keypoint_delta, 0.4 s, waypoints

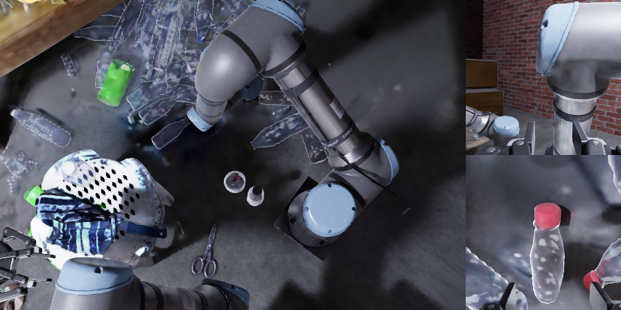R 94 1751 588, 50 87 -2, 4 0 100, 73. L -345 1055 9, 99 -8 -8, -8 -5 -100, 40. Camera 1844, 0 98 21, 100 0 0

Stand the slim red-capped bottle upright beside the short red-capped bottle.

R535568495500500503500500494 L500500500500500495500500504
